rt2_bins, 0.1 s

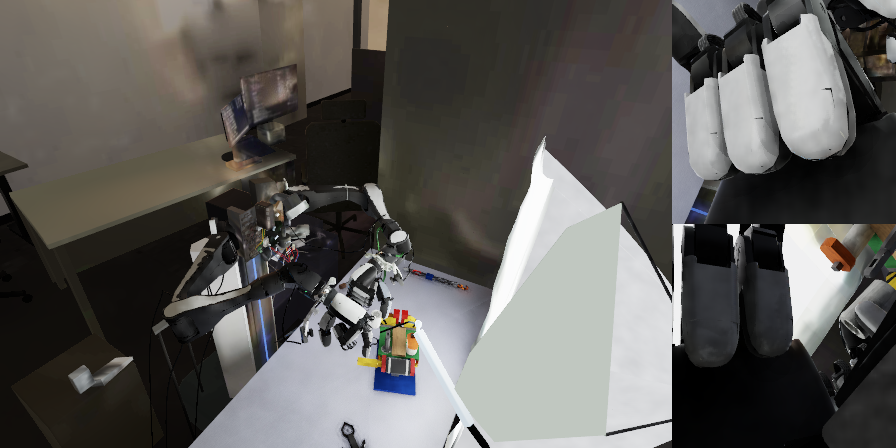R 434 -201 277, 12 11 -99, -98 -13 -14, 90, tips 28 132 76, 31 16 84, 22 77 10, 38 76 -3, 52 74 -17. L 458 -71 290, 41 -34 -85, -60 -80 2, 28, tips 33 -96 74, 33 -41 76, 21 -71 12, 35 -70 -1, 51 -70 -13. Camera 782 -809 1092, -45 72 -53, 85 53 0

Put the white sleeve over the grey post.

0 128 128 128 128 128 128 2 128 128 128 128 128 128 128 128 128 128 128 128 128 128 128 133 131 129 125 123 129 255 128 128 128 128 128 128 128 128 128 128 128 128 128 128 128
